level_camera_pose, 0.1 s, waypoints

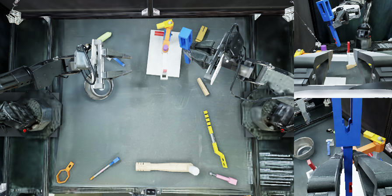R 109 594 193, -86 28 42, 46 10 88, 12. L -74 621 156, 100 -3 0, 0 6 -100, 35. Camera 855, -2 100 8, 100 2 0
R527648298414528542546510588012 L481655289600497500500506400035

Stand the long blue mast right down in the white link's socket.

R522638282403512523523503597000 L481655289600497499499506400034
